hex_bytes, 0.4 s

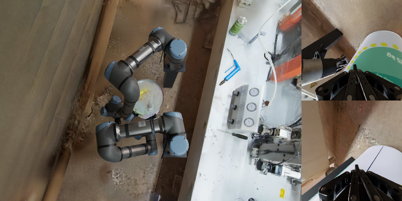R 40 1797 227, 47 66 59, -73 66 -16, 0. L -119 1745 223, 79 62 -1, -39 51 77, 0. Camera 1435, 0 98 20, 100 0 0

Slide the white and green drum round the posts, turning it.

74E7CD8558537DC7BDFFF7818877EE84980678AFFF
